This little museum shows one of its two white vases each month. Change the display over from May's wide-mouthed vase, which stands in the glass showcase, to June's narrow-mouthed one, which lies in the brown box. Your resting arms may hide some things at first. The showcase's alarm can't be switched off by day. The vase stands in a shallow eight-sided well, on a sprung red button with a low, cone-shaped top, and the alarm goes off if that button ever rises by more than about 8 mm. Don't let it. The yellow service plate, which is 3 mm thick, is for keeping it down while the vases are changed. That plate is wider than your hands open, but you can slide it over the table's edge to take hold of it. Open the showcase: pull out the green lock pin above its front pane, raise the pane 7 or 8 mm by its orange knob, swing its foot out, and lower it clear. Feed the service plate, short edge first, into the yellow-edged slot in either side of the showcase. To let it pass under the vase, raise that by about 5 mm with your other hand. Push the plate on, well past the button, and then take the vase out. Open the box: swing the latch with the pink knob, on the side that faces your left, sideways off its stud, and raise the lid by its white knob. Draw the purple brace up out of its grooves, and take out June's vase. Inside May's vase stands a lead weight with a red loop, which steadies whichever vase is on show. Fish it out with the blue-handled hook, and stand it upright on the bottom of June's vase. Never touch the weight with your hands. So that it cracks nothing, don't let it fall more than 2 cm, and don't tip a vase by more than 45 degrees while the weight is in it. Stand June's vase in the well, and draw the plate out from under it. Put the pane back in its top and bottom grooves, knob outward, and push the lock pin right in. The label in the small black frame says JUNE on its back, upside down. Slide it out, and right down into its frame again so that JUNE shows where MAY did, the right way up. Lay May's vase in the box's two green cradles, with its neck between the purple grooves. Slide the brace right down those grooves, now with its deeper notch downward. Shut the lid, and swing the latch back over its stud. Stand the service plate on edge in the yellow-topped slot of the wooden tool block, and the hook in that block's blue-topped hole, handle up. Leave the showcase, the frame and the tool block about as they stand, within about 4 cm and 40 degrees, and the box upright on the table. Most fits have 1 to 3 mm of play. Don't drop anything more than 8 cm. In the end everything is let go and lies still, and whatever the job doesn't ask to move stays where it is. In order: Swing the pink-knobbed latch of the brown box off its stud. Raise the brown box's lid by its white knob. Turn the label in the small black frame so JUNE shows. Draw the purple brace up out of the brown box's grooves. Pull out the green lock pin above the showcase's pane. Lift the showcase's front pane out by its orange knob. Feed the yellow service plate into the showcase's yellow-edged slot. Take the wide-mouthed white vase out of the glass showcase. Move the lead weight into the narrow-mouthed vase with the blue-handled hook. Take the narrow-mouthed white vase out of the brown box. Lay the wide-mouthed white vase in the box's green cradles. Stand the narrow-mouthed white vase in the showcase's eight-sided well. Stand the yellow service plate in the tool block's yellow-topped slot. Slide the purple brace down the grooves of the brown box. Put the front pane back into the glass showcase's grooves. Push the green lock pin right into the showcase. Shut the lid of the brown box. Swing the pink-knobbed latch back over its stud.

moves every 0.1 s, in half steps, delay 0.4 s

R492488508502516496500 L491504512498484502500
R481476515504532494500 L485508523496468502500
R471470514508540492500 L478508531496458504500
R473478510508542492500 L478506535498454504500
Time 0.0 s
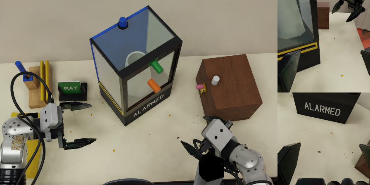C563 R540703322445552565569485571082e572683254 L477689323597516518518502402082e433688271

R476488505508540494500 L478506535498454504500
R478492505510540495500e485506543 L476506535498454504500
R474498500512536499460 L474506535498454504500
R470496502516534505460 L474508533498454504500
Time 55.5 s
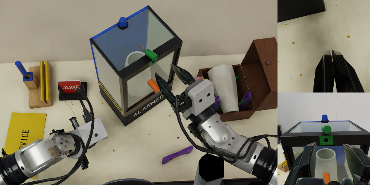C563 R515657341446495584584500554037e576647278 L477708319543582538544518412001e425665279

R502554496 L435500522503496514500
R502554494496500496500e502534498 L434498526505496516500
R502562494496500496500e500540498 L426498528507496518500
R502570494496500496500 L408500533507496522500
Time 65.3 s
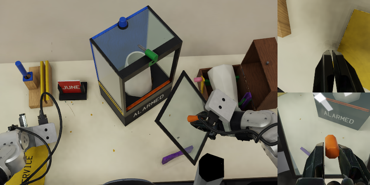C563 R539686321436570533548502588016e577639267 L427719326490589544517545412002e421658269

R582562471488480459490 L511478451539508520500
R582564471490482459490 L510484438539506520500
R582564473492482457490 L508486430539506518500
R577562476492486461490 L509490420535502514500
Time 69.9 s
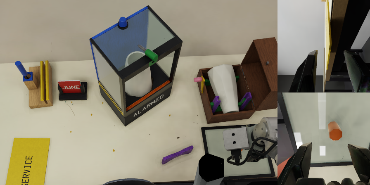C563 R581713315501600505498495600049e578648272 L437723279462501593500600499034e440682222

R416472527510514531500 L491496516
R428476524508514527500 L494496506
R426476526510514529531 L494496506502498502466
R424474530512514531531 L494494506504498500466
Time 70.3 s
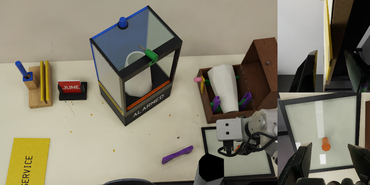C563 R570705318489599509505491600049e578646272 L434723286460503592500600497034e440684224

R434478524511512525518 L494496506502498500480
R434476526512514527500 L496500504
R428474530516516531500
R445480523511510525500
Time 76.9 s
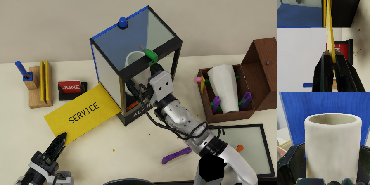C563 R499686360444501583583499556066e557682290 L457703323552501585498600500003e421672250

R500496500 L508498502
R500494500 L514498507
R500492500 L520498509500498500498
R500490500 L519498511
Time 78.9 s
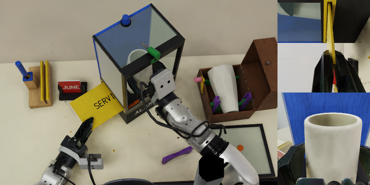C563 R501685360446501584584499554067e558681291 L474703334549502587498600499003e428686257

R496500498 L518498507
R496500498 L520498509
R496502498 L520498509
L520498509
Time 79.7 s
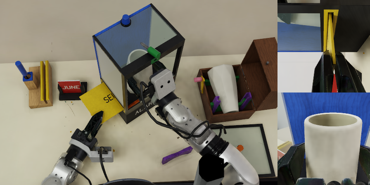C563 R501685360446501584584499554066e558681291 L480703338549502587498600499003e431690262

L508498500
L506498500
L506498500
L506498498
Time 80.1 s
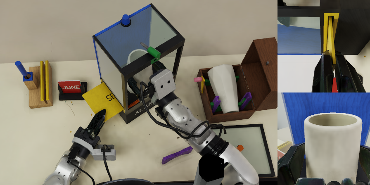C563 R501685360446501584584499554066e558681291 L481703339549502587498600499003e433690263

L504498498
L504498498
L504498498
L504498498
L504500498
L504500498
R496500498
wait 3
R502496502 L502500498500500498533
R508490504 L502500498500500498533
R508480506 L488500507500492500524
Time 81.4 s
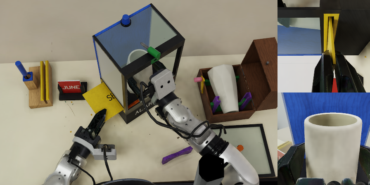C563 R501685360446501584584499554066e558681291 L482703339549502587497600500003e433691263

R508470506 L486500507500492502506
R508462504 L471498480500494500500
R508456504504502504490 L457498455500496496500
R508456504506504504490 L451494445500496492500
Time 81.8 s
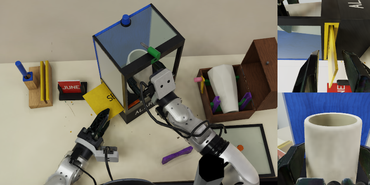C563 R501685360445502583583498555066e558681291 L484702338552501585499600500032e433691263

R527468482504504502490 L451480473499494482500
R560484467502512500490 L448476499498492472500
R566488460502512500490 L451478513496492472500
R561482455504510500490 L447486517494490472500
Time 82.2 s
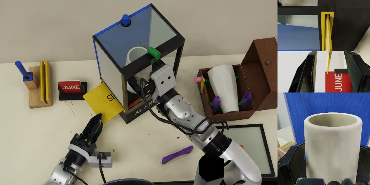C563 R499681359442503581581499558066e559679291 L478704333549502587498600499035e430689259

R563478452506510500490 L441488519492488469500
R563480458508512500490 L445490517494488472500
R553480451508508502490 L445490517494488470505
R553482447508508502490 L441490519494488470505
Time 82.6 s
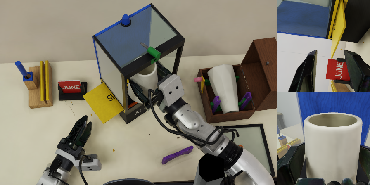C563 R504681351440504580580500560066e565678286 L470700332546496589512599498035e427685255

R549486455506508500490 L447492517494490474500
R512494459506502502490 L449492519494488474500
R482504461506500502490e497518478 L449492519494488472500
R476518463504500498490e493526484 L451492519494488472500
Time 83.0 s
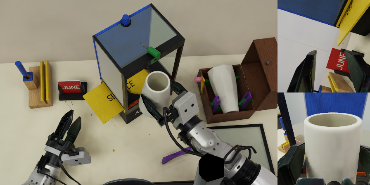C563 R512681341441504581581500559066e573676276 L463697335540491591530595496038e426683254

R470532464500502492490 L451492521494488470500
R466538468501504490490 L451490523494488470500
R464536470500502492490 L455492521496488472500
R461538474500506492490 L457492520496488472500
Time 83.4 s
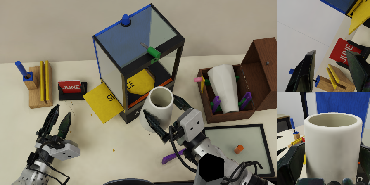C563 R511681331437501578578503562066e575676269 L455696338533489594545589495039e425683255

R455542477500508492490 L457494522496488470500
R457540479500508492490 L459492520496488472500
R457542483501508490490 L459494520496488472500
R453546487501510490490 L461494522494488470500
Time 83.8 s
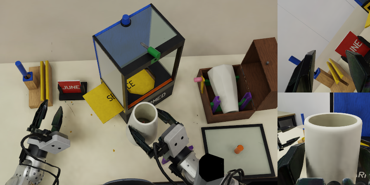C563 R502686324435502576576503565066e571682268 L449694341526487596560580495039e426683256

R455546489500510492490 L463494520496490472500
R455548487498508492490 L465496520496488472500
R453550485496508492490 L463496520494488470500
R455546485496506494490 L467496518496488472500
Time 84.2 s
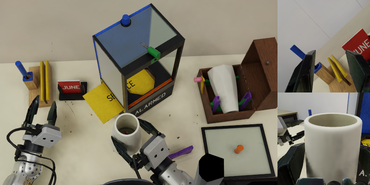C563 R491690319434501575575502566066e564690270 L445693344518486597573569497039e427685257

R478542495498508492490 L463496520494488468500
R502538502500508492490 L463496522494486464500
R512530505500508496490 L461494524492484457500
R512528505500508498490 L461494524490484457500
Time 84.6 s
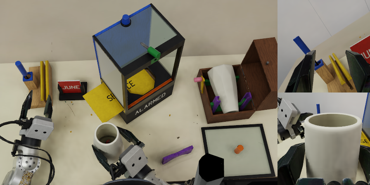C563 R480696316434503575575502566066e555696271 L441692348511486598584555499039e428686259

R512530505500508496490 L463494522490486457500
R512530505500506496490 L467490518493488455500
R510522503500506498490 L465488516493488455500
R510514503500506498490 L465486516493488455500
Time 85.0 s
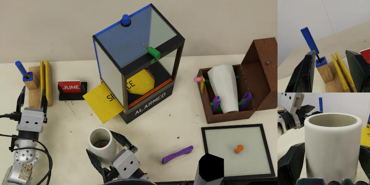C563 R478701315434504575575501566066e552697270 L436691352501488599593536504039e429687261

R512510501500508498514 L475490511496490472500
R512508501500506498514 L486494503497494486500
R512508503500506498512 L494496500
R512520503496508494500 L494494502e504506500
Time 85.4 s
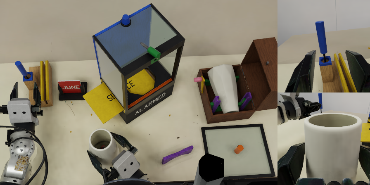C563 R478704315434504575575501566066e552698270 L431689355491495599599511510039e430688263

R510518503496506494500 L492494502
R508514500498504494500 L492494500
R504508500 L496496500
R502504500
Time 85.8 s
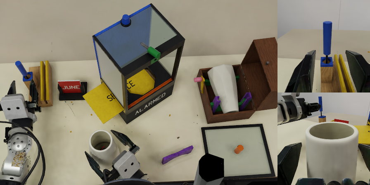C563 R478702315434502575575501566079e552698270 L429689356488498599599502512039e430688264

hold
R498498500493490490500
R496492502489480479500
R494482500483472475500
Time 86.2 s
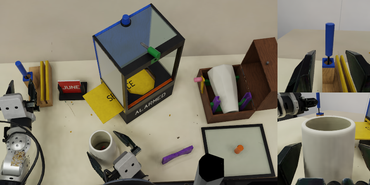C563 R479704315436504577577500564079e552697269 L428688356487498599599502513039e431688264

R496484500482470473500
R496484498482470473500
R496486498482470473500
R496486498482472473500
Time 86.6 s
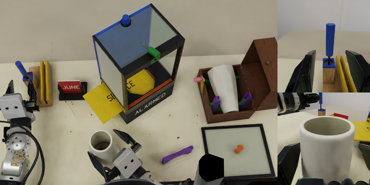C563 R479704316432512573573495569079e554696273 L428688356487498599599502513039e431688264

R498488500480472473500
R500488500480472471500
R502488502480472471500
R504492502485484481500
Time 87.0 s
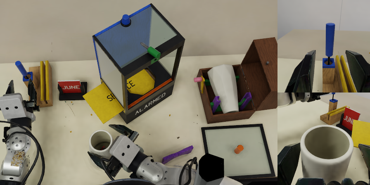C563 R480701316424531558558491581079e555690283 L428688356487498599599502513039e431688264

R504492504485484481500
R502488504485480479500
R502486508489484485500e484466527
R504488506487486483500
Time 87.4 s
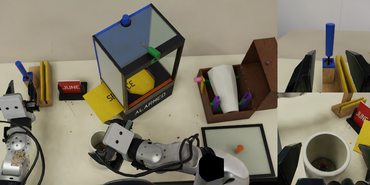C563 R480698316423549540541490591079e553682294 L428688356487498599599502513039e431688264

R502482506487482481500
R500480508489484485500
R502490506490494493500
R502496504
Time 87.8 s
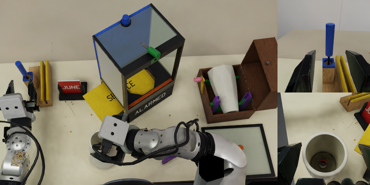C563 R481697315425560528530493595079e550675299 L428688356487498599599502513039e431688264

R500490506
R500488506
R498488504
R500488504
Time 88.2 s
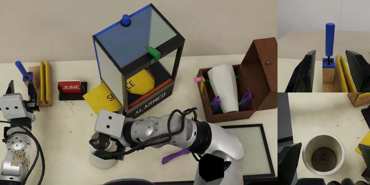C563 R481695316429568518521496598079e548670302 L428688356487498599599502513039e431688264

R500492504
R500496504
hold
hold
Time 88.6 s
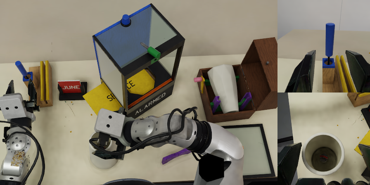C563 R481695316429568518521496598079e548670303 L428688356487498599599502513039e431688264

hold
hold
R526484502502508502500 L497498514
R552470505502516506500 L496498526
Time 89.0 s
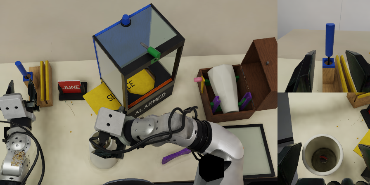C563 R481694316428567518522497598079e549670302 L428688356487498599599502513039e431688265

R570462500500520506500 L494502536
R544474495498510504500 L497512522
R545478493498510504500 L495512522
R558480499496516504500 L496508528
R576476502496520506500e569476456 L496504538
R544482497498512506500e546480469 L497506524
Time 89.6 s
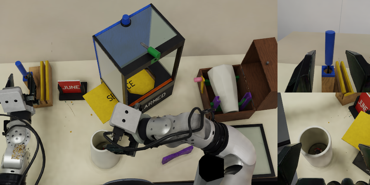C563 R490690317429565526531496595079e555669300 L428687360487496599599501513039e432688269

R542486496496512506500 L497508510
R552490499494516506500 L500506502
R578490507492524502500
R548490503496514504500
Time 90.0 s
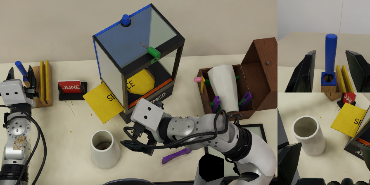C563 R500686318431565533541498591079e563666295 L427687365487497599599501513039e433688273

R546494505496514504478 L504500500500502500461
R558504507492520502478 L504500500500502500461
R575506514492526498488 L502498500502502500476
R575510518494528498500 L500498500502500500488
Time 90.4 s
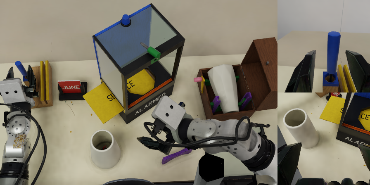C563 R511684319435565540553501585079e572663287 L427688366487498599599501513039e434687274

R579516521492530496500e521490453 L498498500500500500488
R573518520492528496500e516490461 L498500500500500500488
R573518522494528494500
R573524524494530494500
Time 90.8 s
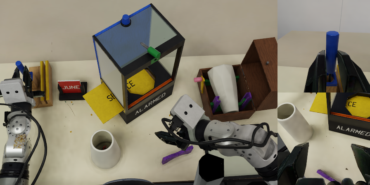C563 R521685319440567544562505578058e576662279 L427688366488497599599502512013e434687274

R569524522494528492500
R567526522492528492500 L500470502
R569530520491528489500 L500440506498500500490
R567532518491528489500 L502430506
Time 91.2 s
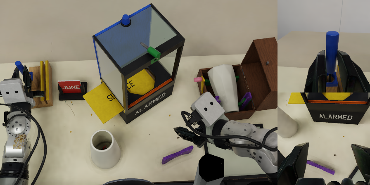C563 R533688321449570550575507566058e579661273 L427688366488497599599502512013e434687274

R569532518493530490500 L502424502
R571534518491532489500 L500422500
R565532518491528489500 L500426498
R569532520491532489500 L507438486500506498490
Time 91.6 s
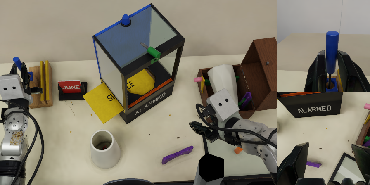C563 R543692324460574554584506554058e579661270 L427682366488498599599503512014e432685275

R577534520491536487500 L513444477500512500490
R561528514493528490500 L511458479502512500490
R563526514493530490500 L522482461504522500490
R571526518493534490500 L531500442504532502490
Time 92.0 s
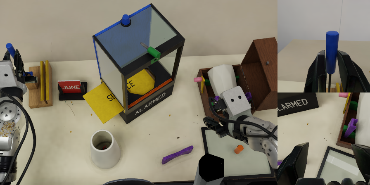C563 R552696327472577557591504540058e579661270 L427671367488498599599503512014e429680277

R559522515494528492500 L527494451506528502490
R536518502494514494500 L531476450510530501490
R516512495494504496500 L532476440512532501490
R508506496 L525480447510526503490
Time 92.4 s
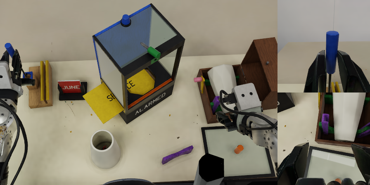C563 R563699331488580559598499521058e579662271 L430666361498499600600504502014e426677272

R508504496 L529470448510528501490
R506504494 L532468440510534503490
R506504494 L523478447506528502490
R504504496 L525470445508530502490
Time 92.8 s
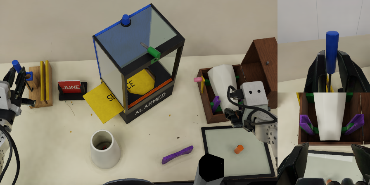C563 R568701333495582558599497513058e578663273 L436666351517497598598505483014e423677262

R504504498 L532470440506534502490e500498466
R502502498 L523478451504526502490e502500474
L525476451504528502490
L529480446502534502490
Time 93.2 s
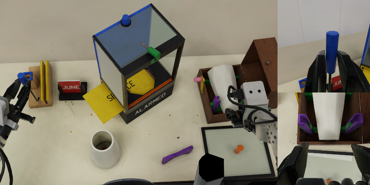C563 R568701332496582557599496512058e578662273 L441663342536494593593507465014e422675255

L538480438500540502490
L540474438502542502490
L541476442500544504490
L541480446498544504490
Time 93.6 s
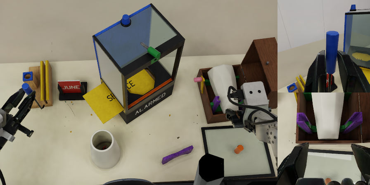C563 R568702332497582557599496512058e578662273 L447660332553493585585509448014e422675251

L539484454496544502490
L534486460496542500490
L536488468494542500490
L538494472492544500490
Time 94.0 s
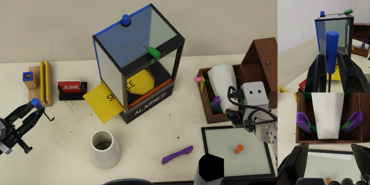C563 R568702332497582556599495512058e578662273 L455655321574494567567512427014e421672249

L537496480492544500490
L535498486490542499490
L534502494488542499490
L534506498486542497490
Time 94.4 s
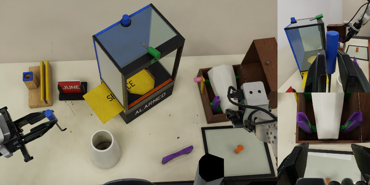C563 R568702332497582556599495512058e578662273 L463652313590496543543513411014e420668252

L532512504484538497490
L527518510482532499490
L521522511482524501490
L515520513486518503490
